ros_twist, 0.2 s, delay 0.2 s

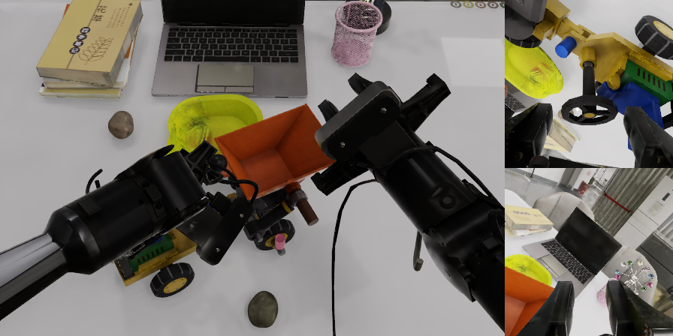R 387 -146 298, 91 36 -18, 40 -74 54, 26. L 344 65 153, 47 13 -87, -74 60 -30, 61. Camera 6 -37 726, 56 -1 -83, -1 -100 0

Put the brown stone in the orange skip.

right_twist: {linear: {x: 0.000, y: 0.000, z: 0.000}, angular: {x: 0.00, y: 0.00, z: 0.00}}
right_gripper: {position: 0.026}
left_twist: {linear: {x: 0.000, y: 0.000, z: 0.000}, angular: {x: 0.00, y: 0.00, z: 0.00}}
left_gripper: {position: 0.061}
